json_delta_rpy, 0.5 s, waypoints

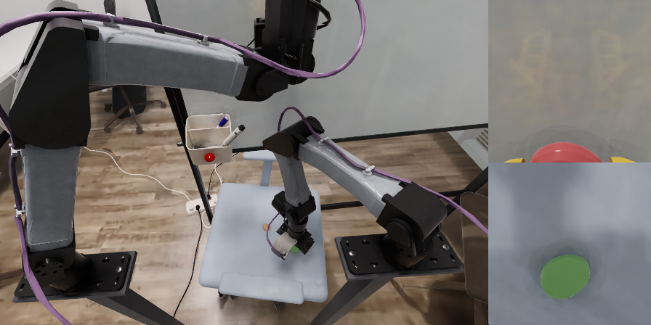R 196 -186 549, -1 0 -100, 73 69 -1, 67. L 374 -112 1229, 100 6 -1, 6 -100 -2, 30. Camera -166 -35 1418, 66 1 -75, -5 -100 -6

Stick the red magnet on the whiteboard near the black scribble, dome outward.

{"right": {"position": {"x": 0.6, "y": 0.4, "z": -0.1}, "rotation": {"roll": 0.0, "pitch": -0.1, "yaw": 0.0}}, "left": {"position": {"x": 12.3, "y": -12.4, "z": -0.6}, "rotation": {"roll": 0.2, "pitch": 0.2, "yaw": -0.5}, "grip": 0.24}}
